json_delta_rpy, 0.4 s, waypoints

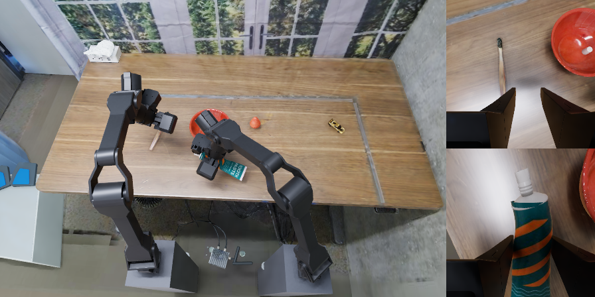R 343 65 65, 12 22 -97, 93 -37 3, 36. L 442 258 156, 40 -18 -90, -34 -94 4, 28. Camera -96 2 934, 49 3 -87, 3 -100 -1

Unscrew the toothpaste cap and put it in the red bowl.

{"right": {"position": {"x": 1.7, "y": 6.4, "z": -40.6}, "rotation": {"roll": -1.2, "pitch": 0.8, "yaw": 0.0}, "grip": 0.00}, "left": {"position": {"x": -9.8, "y": 50.8, "z": 11.2}, "rotation": {"roll": 0.9, "pitch": -4.2, "yaw": -5.4}, "grip": 0.34}}
